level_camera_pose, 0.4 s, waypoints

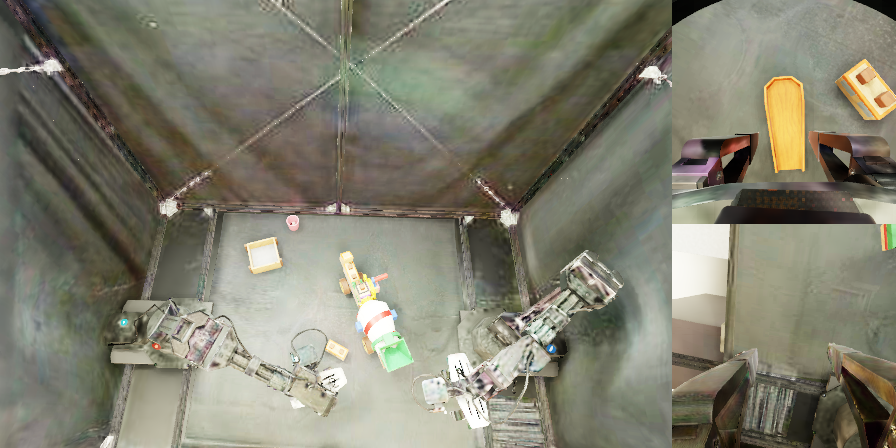R 282 1023 40, -21 96 -17, -17 13 98, 51. L -46 1193 94, -18 93 31, 91 4 41, 51. Camera 1244, 1 90 44, 100 -2 0
R571756260479596483483513598051 L489798273482593531591504541051

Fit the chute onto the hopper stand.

R542755259475596510529497596052 L481779273494598519600507495052
